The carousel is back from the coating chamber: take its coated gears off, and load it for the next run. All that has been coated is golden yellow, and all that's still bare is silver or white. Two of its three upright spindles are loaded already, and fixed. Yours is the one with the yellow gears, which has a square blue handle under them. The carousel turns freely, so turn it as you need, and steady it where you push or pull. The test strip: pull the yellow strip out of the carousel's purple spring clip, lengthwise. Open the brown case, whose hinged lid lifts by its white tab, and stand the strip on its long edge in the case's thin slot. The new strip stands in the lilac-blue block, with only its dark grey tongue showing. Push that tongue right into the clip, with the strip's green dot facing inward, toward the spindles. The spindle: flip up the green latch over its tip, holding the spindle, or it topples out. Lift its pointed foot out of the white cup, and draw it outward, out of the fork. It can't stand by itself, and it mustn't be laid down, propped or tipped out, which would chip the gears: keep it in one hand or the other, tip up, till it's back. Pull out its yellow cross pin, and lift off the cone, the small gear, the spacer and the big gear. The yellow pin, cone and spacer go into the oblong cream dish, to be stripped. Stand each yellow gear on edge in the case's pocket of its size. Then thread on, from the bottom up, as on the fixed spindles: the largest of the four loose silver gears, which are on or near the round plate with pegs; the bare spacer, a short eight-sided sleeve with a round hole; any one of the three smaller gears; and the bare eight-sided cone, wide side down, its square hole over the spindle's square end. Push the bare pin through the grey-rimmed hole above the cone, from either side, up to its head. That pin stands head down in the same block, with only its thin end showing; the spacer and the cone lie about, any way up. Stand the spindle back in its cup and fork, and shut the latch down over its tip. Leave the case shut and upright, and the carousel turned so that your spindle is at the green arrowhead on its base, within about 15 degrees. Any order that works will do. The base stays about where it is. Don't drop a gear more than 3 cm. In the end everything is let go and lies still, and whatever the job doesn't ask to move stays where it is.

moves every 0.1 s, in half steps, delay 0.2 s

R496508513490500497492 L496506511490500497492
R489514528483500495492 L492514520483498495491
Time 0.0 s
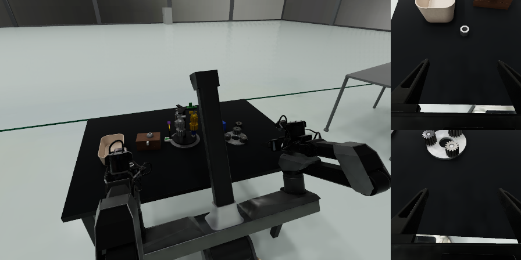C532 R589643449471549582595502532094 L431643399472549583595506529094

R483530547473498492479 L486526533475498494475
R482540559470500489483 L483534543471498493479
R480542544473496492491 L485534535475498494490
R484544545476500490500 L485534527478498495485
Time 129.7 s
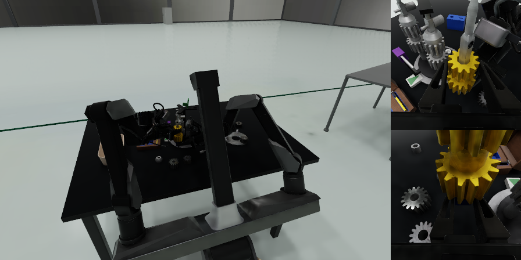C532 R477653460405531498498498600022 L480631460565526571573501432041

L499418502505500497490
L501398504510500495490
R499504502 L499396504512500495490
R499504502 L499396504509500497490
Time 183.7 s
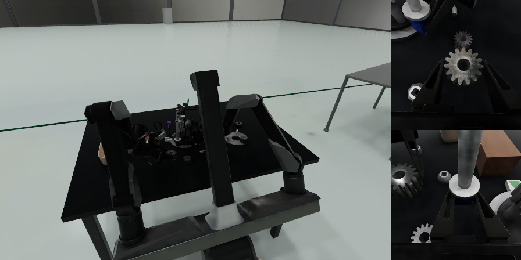C532 R476652460405530498497498600022 L472650438573553543554495416051

L463380545510484503490
L484378552510486501490
L494380555513488500490
L502382555511490499490
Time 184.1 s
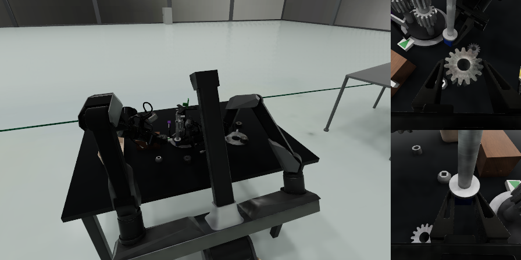C532 R476652460405530498497498600022 L463631444568554550561496421051

L501386557509488499490
L522398563509488499490
L540414567509488499490
L548446546508498496490
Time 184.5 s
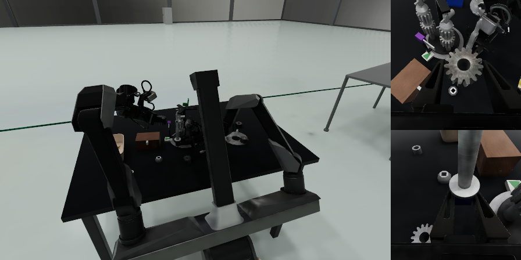C532 R476652460405530498497498600022 L463612455561554558570499428051

L539472529508502496490
L528486519
L520484517505498497490
L516480515506498495490
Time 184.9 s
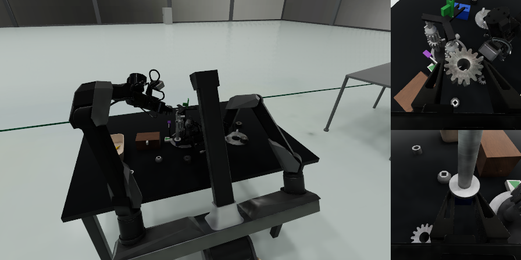C532 R476652460405530498497498600022 L470606462559554561572500431051

L515480513508498496490
L512480514508498496490
L515480513508500496490
L511482512505498497490
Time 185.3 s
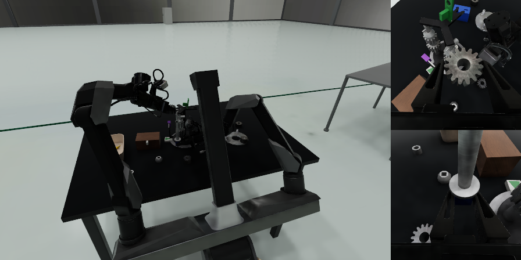C532 R476652460405530498497498600022 L473606464558553562573500431051

L505482510505498497490
L502480507508500496490
L500482506508500496490
L501482504506500495490
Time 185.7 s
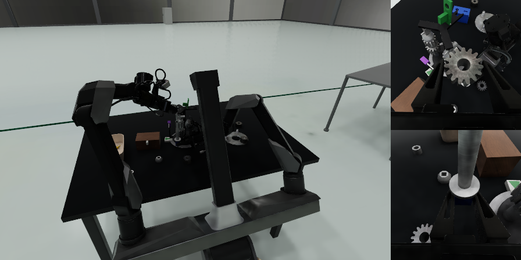C532 R476652460405530498497498600022 L475606465558553562573500432051

L499484504
L499484504
L499482504505498497490
L498482506507498498490
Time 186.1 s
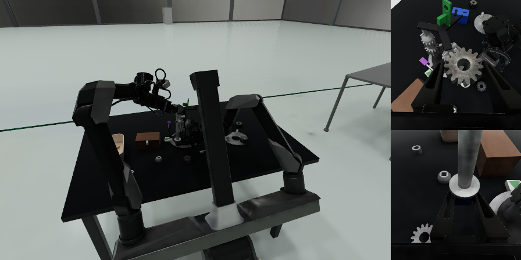C532 R476652460405530498497498600022 L475606465559553561573500431051

L498482506507498498490
L499482504505500497490
L499482504505500497490
L499482504505500497490
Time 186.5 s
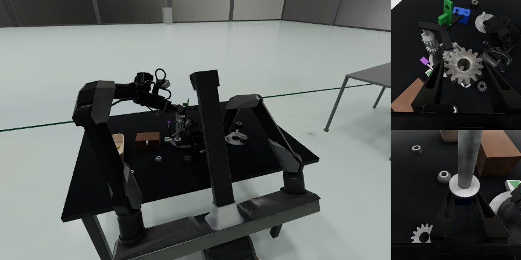C532 R476652460405530498497498600022 L475606466558553562573500432051

L498480506508498496490
L498482506508498496490
L499482504507498498490
L497482501
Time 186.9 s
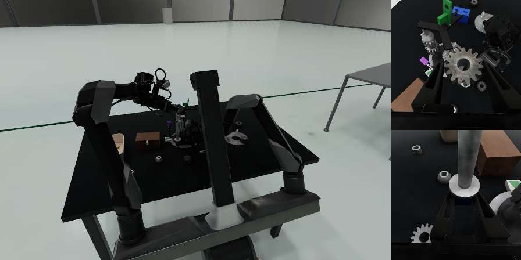C532 R476652460405530498497498600022 L475606466558553562573500432051

L499480502505500497490
L499482502506500495490
L499480504506500495490
L496480505507500498490
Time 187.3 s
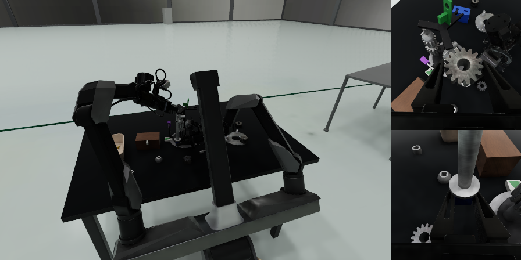C532 R476652460405530498497498600022 L475606466558554562573500432051

L496480505507498498490
L498480506506498495490
L496480505508498496490
L496480505507498498490
